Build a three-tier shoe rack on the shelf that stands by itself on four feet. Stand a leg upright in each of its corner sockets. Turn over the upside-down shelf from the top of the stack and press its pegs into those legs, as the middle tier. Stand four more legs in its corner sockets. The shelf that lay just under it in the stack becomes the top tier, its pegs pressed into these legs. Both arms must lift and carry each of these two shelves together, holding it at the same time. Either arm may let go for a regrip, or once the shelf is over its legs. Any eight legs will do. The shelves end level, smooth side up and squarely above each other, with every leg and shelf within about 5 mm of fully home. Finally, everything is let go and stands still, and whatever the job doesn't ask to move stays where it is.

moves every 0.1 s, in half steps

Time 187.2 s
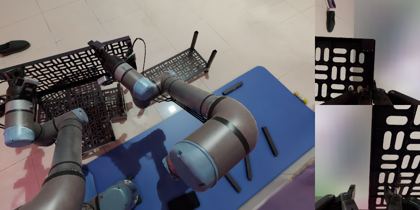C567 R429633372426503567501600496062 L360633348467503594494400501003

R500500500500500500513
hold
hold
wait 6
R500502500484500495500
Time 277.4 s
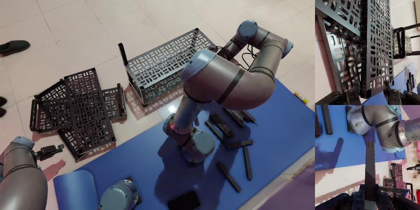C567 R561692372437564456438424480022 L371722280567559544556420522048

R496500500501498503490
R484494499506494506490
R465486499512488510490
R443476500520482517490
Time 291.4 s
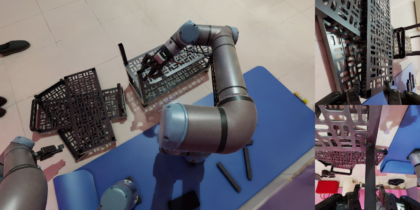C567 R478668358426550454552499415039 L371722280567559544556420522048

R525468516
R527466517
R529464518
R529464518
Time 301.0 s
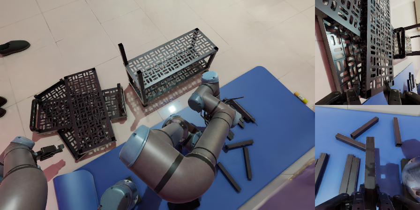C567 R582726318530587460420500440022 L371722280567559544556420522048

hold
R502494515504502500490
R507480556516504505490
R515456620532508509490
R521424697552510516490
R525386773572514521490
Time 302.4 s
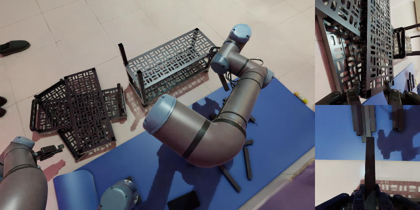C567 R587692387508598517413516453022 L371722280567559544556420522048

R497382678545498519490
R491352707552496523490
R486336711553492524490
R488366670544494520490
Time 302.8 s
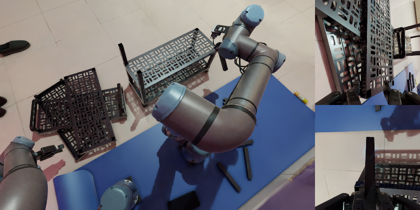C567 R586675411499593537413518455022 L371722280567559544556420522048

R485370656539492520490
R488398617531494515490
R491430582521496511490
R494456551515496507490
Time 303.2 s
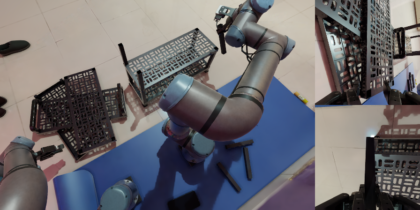C567 R584662427492586550412518455022 L371722280567559544556420522048

R498478529507498504490
R500490514
R500496507
hold
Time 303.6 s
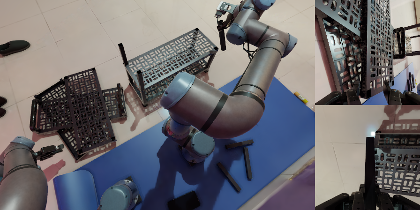C567 R584659429491585552413518455022 L371722280567559544556420522048

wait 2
R499500516503500502490
R496494556512498510490
R488486610526496523490
R479478666537492535490
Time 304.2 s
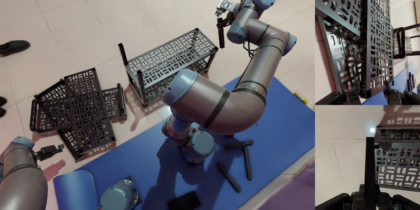C567 R583659435487582555412516455022 L371722280567559544556420522048

R470472706546488548490
R463470722550484555490
R457472712549482557490
R457478681545480552490
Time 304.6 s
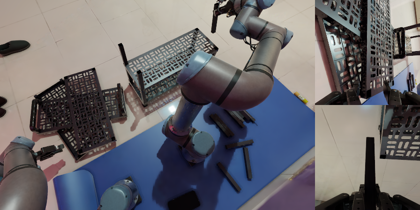C567 R579655461467565569412506452022 L371722280567559544556420522048

R466486634534484540490
R475492586524488527490
R486496548514492516490
R492498524506496509490
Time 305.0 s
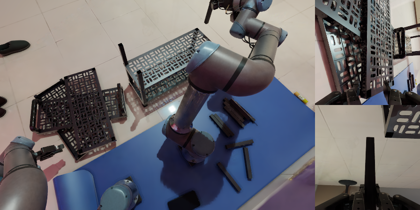C567 R576654473456552573415500448022 L371722280567559544556420522048

R496498510
R500500504
R499500502
hold
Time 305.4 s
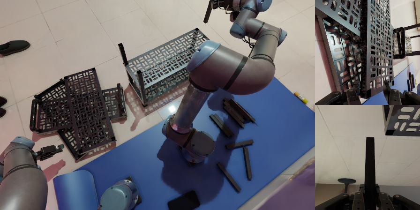C567 R576654475454550573415499447022 L371722280567559544556420522048

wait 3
R499502502497500501490
R494508510489500503490
R487518520477500507490
R478528528463500510490
R466536531449500513490
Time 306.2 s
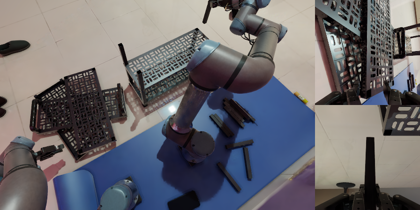C567 R574656477453555569415493448022 L371722280567559544556420522048

R455540526442500513490
R449538518440500512490
R450534509446500511490
R457526501457500508490
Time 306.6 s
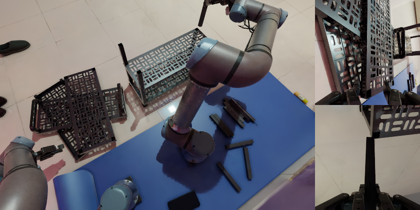C567 R569660480450567555416477451022 L371722280567559544556420522048

R471518498471500505490
R482510498482500503490
R491506499492500502490
R496504500
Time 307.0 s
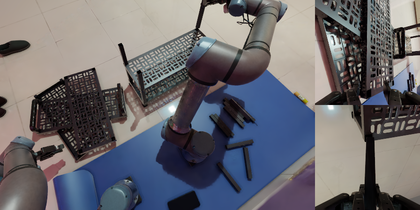C567 R566662479449571548416471454022 L371722280567559544556420522048

hold
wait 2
R498506499497498501490
R499512497
R501514498
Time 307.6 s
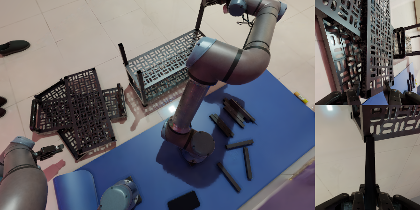C567 R566663479448571547417470454022 L371722280567559544556420522048

R501514498
R500512500
R501510498
R502508501
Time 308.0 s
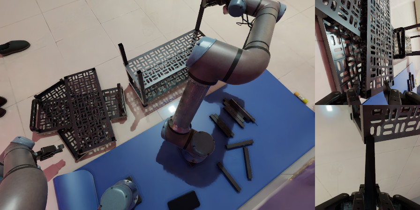C567 R566664479448571547417470454022 L371722280567559544556420522048

R502504501
R502504504
R503502507
R503500507503500499490
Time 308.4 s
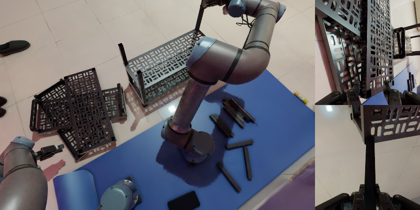C567 R566665479448571547417469454022 L371722280567559544556420522048

R502498504506500499490
R499494497511500497490
R499492490517500496490
R496488483522500495490
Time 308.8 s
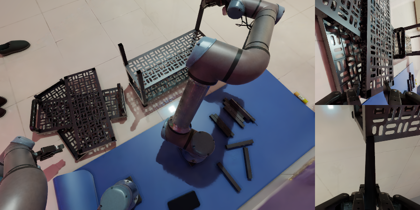C567 R566665480448570549417471453022 L371722280567559544556420522048

R498488480525500494490
R498490480524500496490
R498490480522500495490
R498492480522500495490
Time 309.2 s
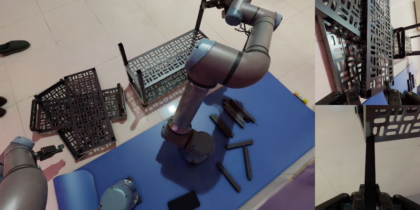C567 R565664478449566555416477450022 L371722280567559544556420522048

R498492480520500494490
R499492483518500495490
R499494483517500496490
R500494486517500496490
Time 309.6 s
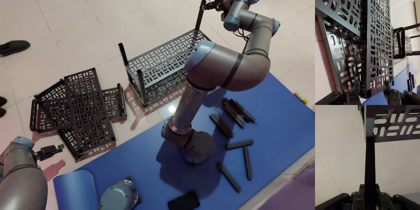C567 R565663475451562560416483448022 L371722280567559544556420522048

R500494486514500497490
R500494486514500497490
R501496487512500496490
R501496491509500496490
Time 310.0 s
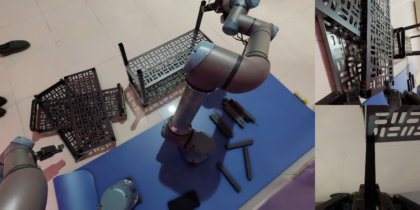C567 R564663474451560564416487447022 L371722280567559544556420522048

R501496491508500498490
R501498491508500498490
R501498491508502498490
R501498491508502498490
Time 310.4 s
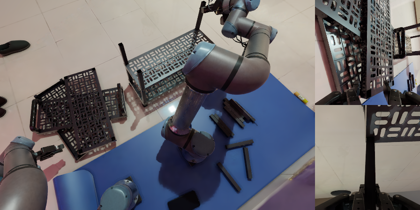C567 R564663473452558566416490447022 L371722280567559544556420522048

R501498491508502498490
R501498491508500498490
R501498494508500498490
R501498494508500498490
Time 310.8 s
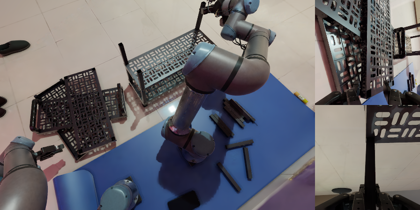C567 R564663472452556568416492447022 L371722280567559544556420522048

R501498494508500498490
R503500492507500497490
R501500491507500497490
R501500491507500497490
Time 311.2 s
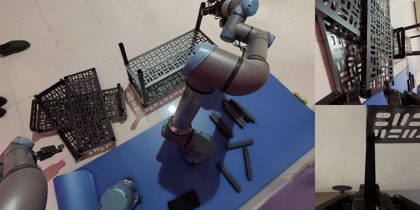C567 R564664471452554569416494447022 L371722280567559544556420522048

R501500494
R500500496
R502498497
R504498498
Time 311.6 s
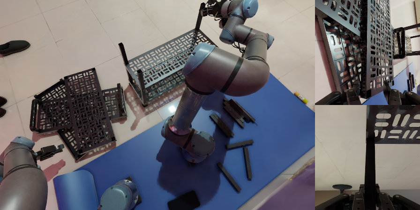C567 R563664471453554570416495447022 L371722280567559544556420522048

R504498498
R503498499
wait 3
R500500496502500501490
R500502493504500500490
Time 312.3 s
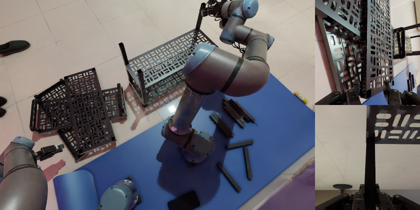C567 R564664471453553570416496447022 L371722280567559544556420522048

R499504490
R499504490
R498506492504500500490
R498506492
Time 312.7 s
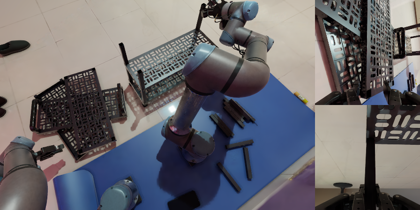C567 R564664470453552571416497447022 L371722280567559544556420522048

R498508492503500499490
R498508492
R497508493503500499490
R499508494
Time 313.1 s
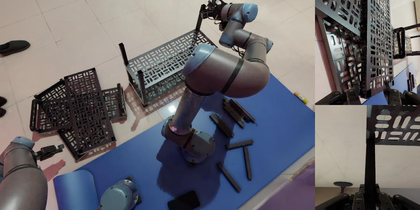C567 R564664469453551572415498447022 L371722280567559544556420522048

R498508496
R499508497
R499510497
R499510497
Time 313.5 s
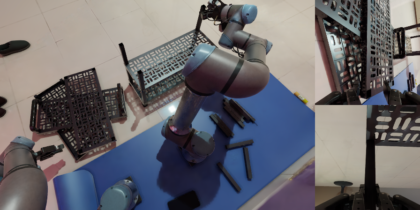C567 R564665468453551573415499447022 L371722280567559544556420522048

R498510499
R498512499
R498510499
R500510500
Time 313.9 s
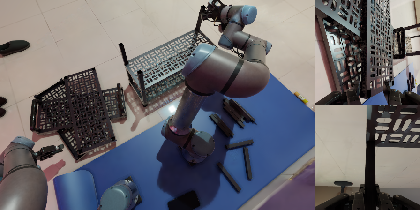C567 R564666468453551573415499447022 L371722280567559544556420522048

R499510502
R499510502
R499510502
R499508502
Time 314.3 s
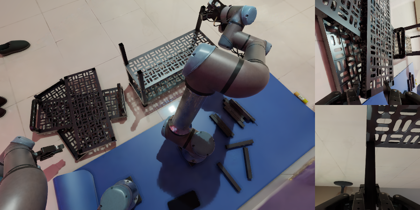C567 R564666468453550573415499447022 L371722280567559544556420522048

R500508500
R500508500
R498508499
R500506500
R500506500
R500506500
R500506500
R500506500
R500506500
R500506500
R500506500500500500524
R500506500500500500524
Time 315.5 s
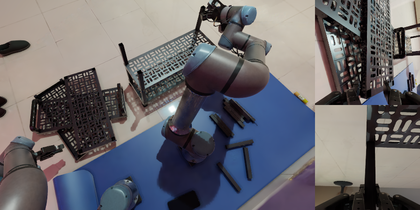C567 R564666468453550573416499446022 L371722280567559544556420522048

R500506500500500500524
R500506500500500500524
R500506500500500500523
R500500500500500500508
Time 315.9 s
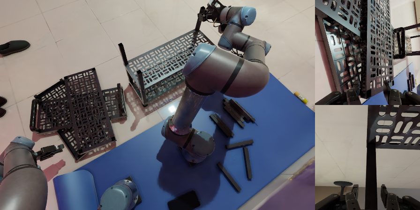C567 R564667468453550573416499446045 L371722280567559544556420522048

hold
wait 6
R504490493
R508480486
R511476483
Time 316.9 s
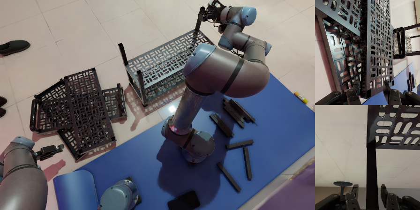C567 R564667468453551572416499446045 L371722280567559544556420522048

R514468478
R515468476
R517466473
R516464470
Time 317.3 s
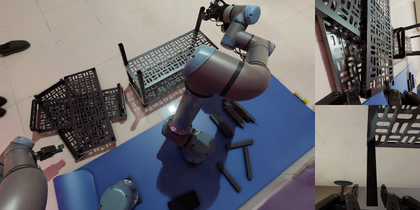C567 R566663465453550573416499446045 L371722280567559544556420522048

R516464470
R516462470
R514468474
R512476481
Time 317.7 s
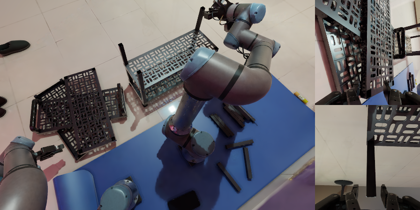C567 R568659462453550573416499446045 L371722280567559544556420522048

R507486488
R504492493
R502496497
R499496497
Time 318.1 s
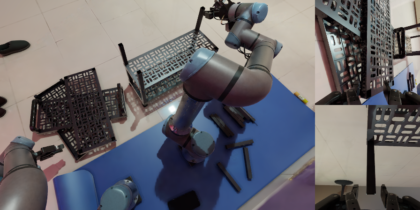C567 R568658461453550573416499446045 L371722280567559544556420522048

hold
hold
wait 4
R511508497498502499500
R541524488494508494500
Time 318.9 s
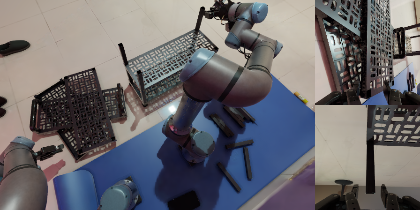C567 R569657460454551573415499447045 L371722280567559544556420522048

R585552470489516488500
R639584443482528479500
R692620408473536471500
R664602419475532475500
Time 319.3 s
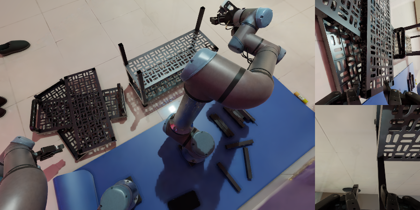C567 R583666455465558573411502455045 L371722280567559544556420522048

R696624382467536470500
R721646339456542468500
R682620359465534473500
R705642308453540470500
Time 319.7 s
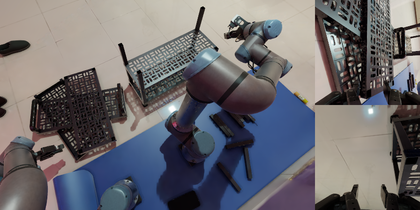C567 R607682439484572567405508469045 L371722280567559544556420522048

R649606348464530478500
R672630289452536475500
R628598333462526481500
R648622264447532479500
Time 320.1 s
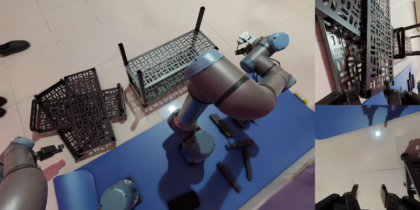C567 R627696417500584555403513480045 L371722280567559544556420522048

R608592313457524485500
R619614242444530484500
R587586297455524489500
R588604227441528489500
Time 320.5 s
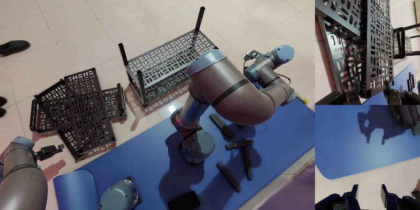C567 R641708391512593536402517489045 L371722280567559544556420522048

R560578287455522493500
R554590222442526494500
R533566285454518497500
R518574226441522501500
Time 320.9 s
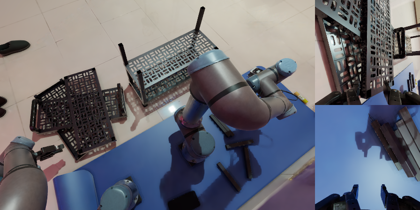C567 R648718361517598514402518495045 L371722280567559544556420522048

R508554291454516502500
R489560238444520507500
R466558207436520512500
R466544260449516510500
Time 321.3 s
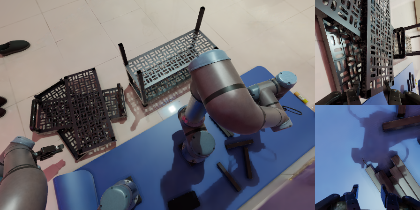C567 R648726331515598490401515499045 L371722280567559544556420522048

R443540245443518516500
R424530252443516519500
R410524255443516523500
R405516275446514525500
